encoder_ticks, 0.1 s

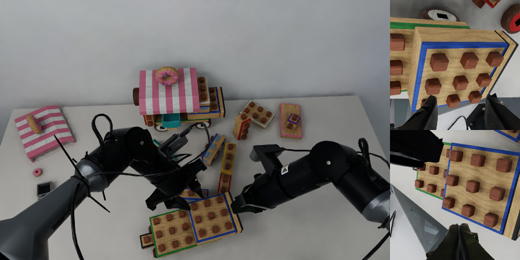R joints 21 77 -57 38 67 -13, 204 -83 202, -4 60 -80, 34 -74 -58, 0. L joints -32 98 -76 -35 67 -45, 237 9 167, -17 -50 -85, 45 -81 38, 35. Camera 14 15 800, 54 -3 -84, -5 -100 0
2285,2920,1394,2482,2813,1903,0,1688,3158,1186,1649,2808,1541,35

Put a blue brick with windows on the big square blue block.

2280,2917,1396,2481,2799,1903,0,1672,3183,1134,1729,2763,1592,49
